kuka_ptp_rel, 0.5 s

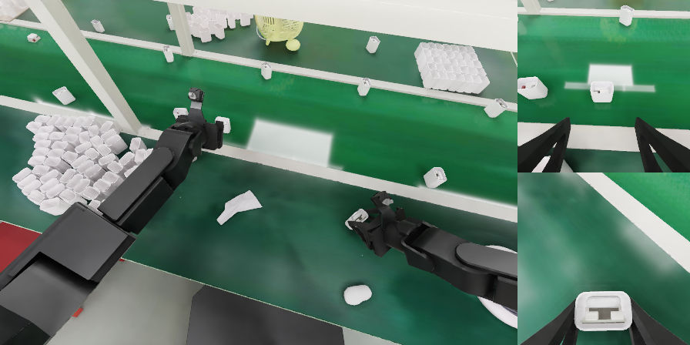R joints -14 58 74 -105 -47 -18 9, 406 -223 34, 57 42 -70, 61 -80 1, 44. L joints 19 -22 -35 86 29 18 -35, 641 164 110, 80 -17 -57, -21 -98 0, 66. Torso joints 40. Base. Camera 218 24 593, 50 1 -87, 1 -100 0

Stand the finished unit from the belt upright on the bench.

R: PTP_REL {A1 0.78, A2 -0.32, A3 0.08, A4 -0.02, A5 0.06, A6 -0.40, A7 -0.40}
R: GRIP(65.9)
L: GRIP(67.2)
